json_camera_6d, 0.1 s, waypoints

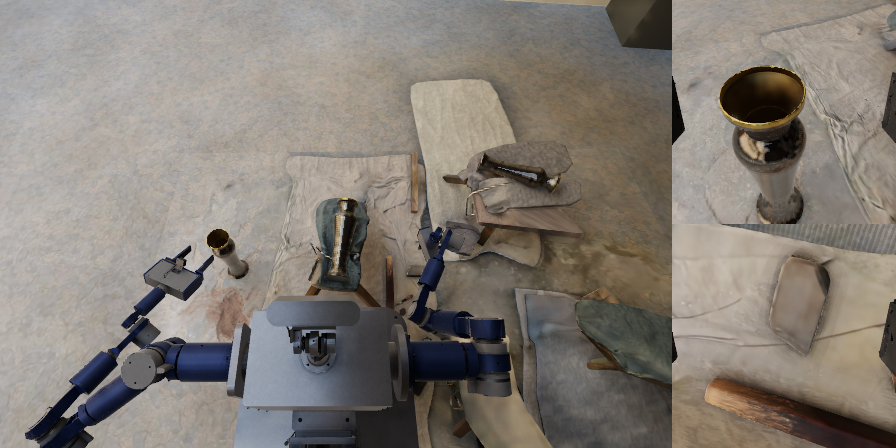R 378 144 1470, 10 36 93, 24 89 -38, 86. L -482 109 1225, 35 -55 76, 92 34 -18, 86. Camera 1502, -1 -50 -87
{"right": {"position": [0.378, 0.144, 1.470], "rotation": [0.965, -0.261, -0.006, 0.239, 0.895, -0.377], "gripper": 0.086}, "left": {"position": [-0.482, 0.109, 1.225], "rotation": [0.162, -0.764, -0.625, 0.921, 0.344, -0.181], "gripper": 0.086}}

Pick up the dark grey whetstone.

{"right": {"position": [0.379, 0.146, 1.474], "rotation": [0.962, -0.273, -0.015, 0.248, 0.894, -0.373], "gripper": 0.086}, "left": {"position": [-0.482, 0.109, 1.226], "rotation": [0.164, -0.763, -0.626, 0.921, 0.345, -0.179], "gripper": 0.086}}
